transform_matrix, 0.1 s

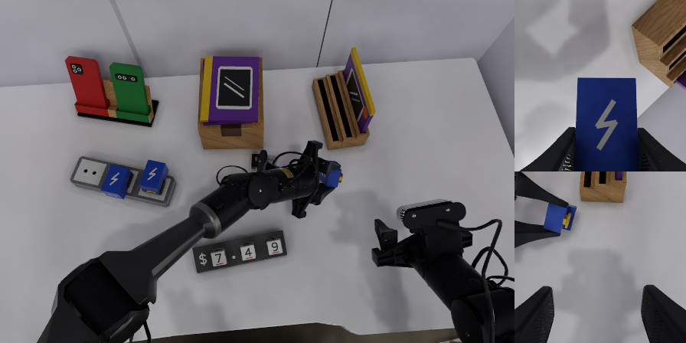R 248 -275 163, 69 9 -72, 12 -99 0, 60. L 373 -195 68, 29 -74 -60, 74 -23 64, 36. Camera 100 -34 799, 37 -3 -93, -7 -100 0
right matrix: 0.716 0.123 0.687 0.248 0.087 -0.992 0.087 -0.275 0.693 -0.002 -0.721 0.163; gripper: 0.060
left matrix: 0.611 0.736 0.291 0.373 0.628 -0.227 -0.744 -0.195 -0.482 0.637 -0.601 0.068; gripper: 0.036

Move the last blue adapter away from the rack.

right matrix: 0.716 0.124 0.687 0.248 0.089 -0.992 0.086 -0.275 0.693 -0.001 -0.721 0.162; gripper: 0.061
left matrix: 0.868 0.390 0.309 0.364 0.483 -0.516 -0.707 -0.185 -0.116 0.763 -0.636 0.074; gripper: 0.024
